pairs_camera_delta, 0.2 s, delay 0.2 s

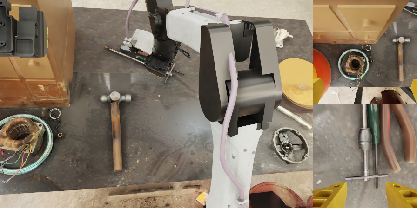R 14 -123 785, -5 19 98, 41 -89 19, 42. L -229 -90 382, -18 1 98, 98 -2 18, 94. Camera 702, 14 -48 -87

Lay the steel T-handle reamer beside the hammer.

R: position x=-4 y=+4 z=+29 rotation rx=-0.1 ry=+0.0 rz=+0.1 grip=+1 | L: position x=+0 y=+0 z=+0
